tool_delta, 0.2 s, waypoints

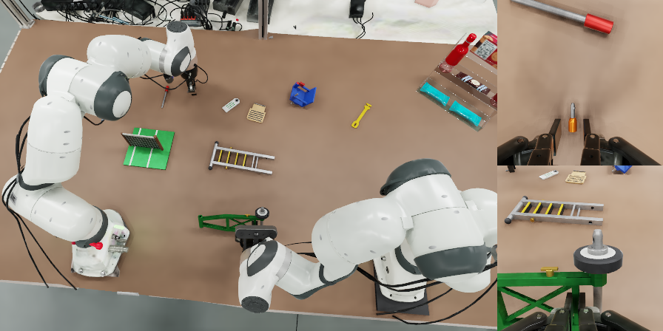R 29 1091 237, 3 70 71, 100 0 -4, 9. L -234 1148 846, 0 100 0, -16 0 99, 28. Camera 1162, 1 92 39, 100 -1 0

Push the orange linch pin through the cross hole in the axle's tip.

R496502500500499500492 L500500500500500500500
